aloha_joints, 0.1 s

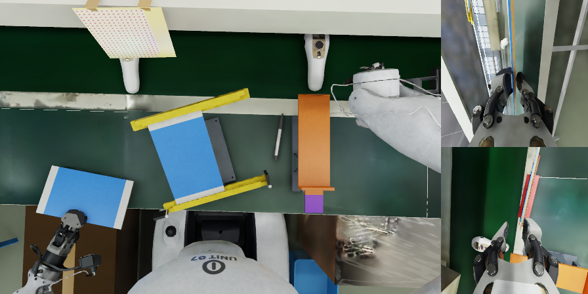R joints 42 -54 -68 -98 150 31 -60, 450 -439 186, 19 -60 -78, -98 -12 -15, 30. L joints 144 -68 -113 -86 139 39 53, 125 400 65, 88 -41 -26, -27 4 -96, 6. Camera 298 -12 962, 3 1 -100, 0 -100 -1
[2.513, -1.195, -1.973, -1.507, 2.434, 0.688, 0.923, 0.05, 0.732, -0.936, -1.188, -1.709, 2.612, 0.534, -1.049, 0.25]

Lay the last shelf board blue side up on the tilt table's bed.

[2.591, -1.198, -2.008, -1.642, 2.428, 0.660, 0.911, 0.00, 0.826, -0.835, -1.188, -1.851, 2.479, 0.498, -0.959, 0.25]
